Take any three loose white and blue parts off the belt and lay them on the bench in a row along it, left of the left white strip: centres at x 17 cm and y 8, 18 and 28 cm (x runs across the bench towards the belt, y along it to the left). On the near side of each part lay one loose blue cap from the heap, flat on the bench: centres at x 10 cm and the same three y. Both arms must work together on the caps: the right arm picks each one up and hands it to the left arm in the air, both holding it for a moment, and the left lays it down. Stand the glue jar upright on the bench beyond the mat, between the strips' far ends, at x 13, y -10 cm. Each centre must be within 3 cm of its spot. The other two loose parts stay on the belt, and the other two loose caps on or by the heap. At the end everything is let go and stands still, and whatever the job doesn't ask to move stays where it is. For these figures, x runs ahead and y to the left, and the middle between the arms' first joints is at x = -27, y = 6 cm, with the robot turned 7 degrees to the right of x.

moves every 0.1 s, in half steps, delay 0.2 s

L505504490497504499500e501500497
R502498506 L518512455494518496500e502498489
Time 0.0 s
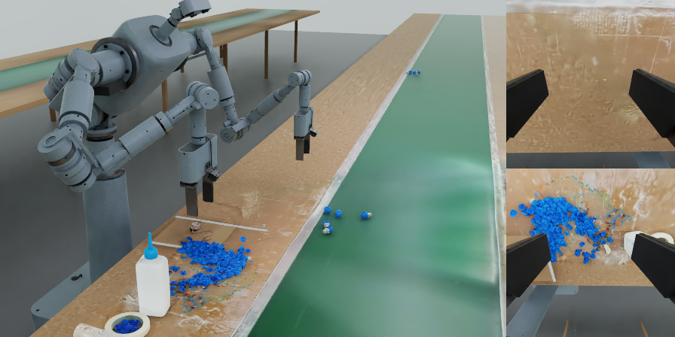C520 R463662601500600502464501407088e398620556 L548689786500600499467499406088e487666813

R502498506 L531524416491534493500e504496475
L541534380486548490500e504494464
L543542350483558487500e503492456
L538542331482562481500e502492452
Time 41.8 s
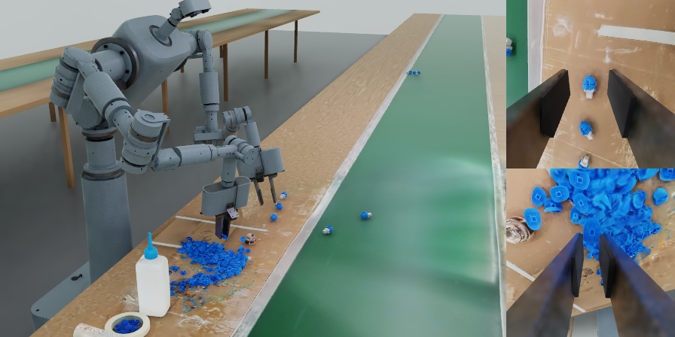C520 R474706648489598515421500439016e429615570 L512704705523596482404525512040e469671792

L500502500498480505500e505498496
L499502498496476508500e505496496
L499502498495474510500e507496495
L502502499495470510500e507496495
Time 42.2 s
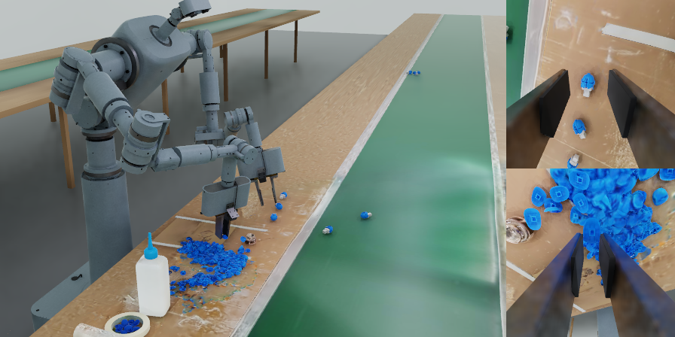C520 R474706648489598515421500439016e429615570 L512705706521596483402522500040e470671792

L502502499495468510500e507496495
L499502498495464510500e507496495
L499504498496462512500e508494493
L499504498495460515500e508494493
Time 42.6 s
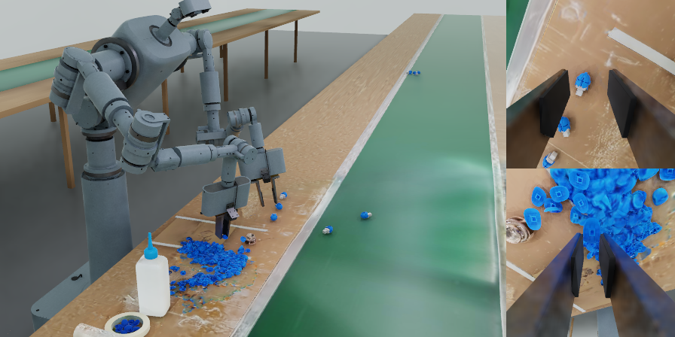C520 R474706648489598515421500439016e429615570 L512706706518597484404514477040e471670791

L499502498494456513500e508494493
L499502498496456512500e510494492
L499502498497454514500e511492490
L499500498497452516500e511492490
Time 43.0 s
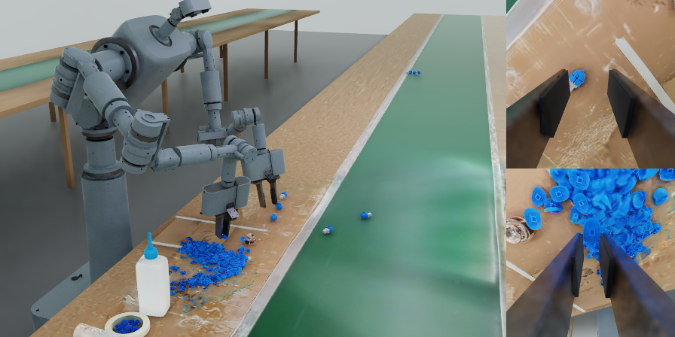C520 R474706648489598515421500439016e429615570 L512707706512598486418502443040e473668789

L497500499497452516500e511492490
L499500496498452513500e510492492
L499500496498452513500e509492490
L497498499499452515500e510492492
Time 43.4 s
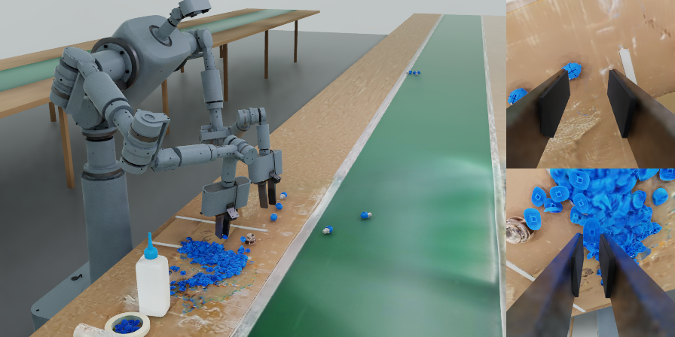C520 R474706648489598515421500439016e429615570 L512707705506599488445493417040e475667787

L497498499501452515500e512492491
L499498496500452513500e509492490
L497498497501452515500e510492492
L495498498503454514500e510492492
